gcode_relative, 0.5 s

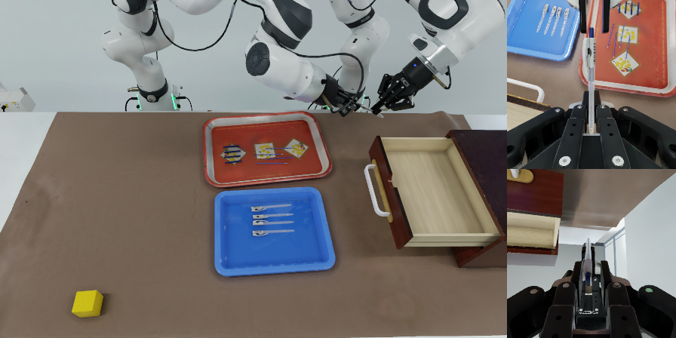R 405 261 286, -22 79 -57, -97 -26 0, 20. L 388 342 250, 16 -59 -79, -97 -25 0, 8. Camera 1049 -38 875, -59 3 -81, 2 100 2

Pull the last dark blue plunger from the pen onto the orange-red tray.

T1 G91 G1 X-0.1 Y0.8 Z-0.5 A0.2 B0.1 C0.1 S19.6
T2 G91 G1 X0.0 Y0.0 Z0.0 A0.0 B0.0 C0.0 S0.0
